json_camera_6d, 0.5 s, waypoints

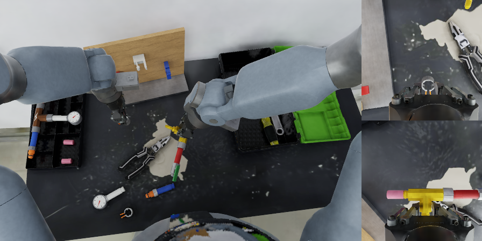R -5 33 882, -30 25 92, -26 91 -33, 24. L -189 -1 930, 5 42 91, 13 90 -42, 26. Camera 940, 0 -34 -94
{"right": {"position": [-0.005, 0.033, 0.882], "rotation": [0.917, 0.343, 0.205, -0.264, 0.905, -0.333], "gripper": 0.024}, "left": {"position": [-0.189, -0.001, 0.930], "rotation": [0.990, -0.140, 0.008, 0.130, 0.897, -0.423], "gripper": 0.026}}

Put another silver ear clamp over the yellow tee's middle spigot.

{"right": {"position": [-0.005, 0.033, 0.883], "rotation": [0.916, 0.344, 0.204, -0.266, 0.905, -0.333], "gripper": 0.000}, "left": {"position": [-0.122, 0.003, 0.896], "rotation": [0.835, -0.155, -0.529, -0.124, 0.882, -0.454], "gripper": 0.000}}
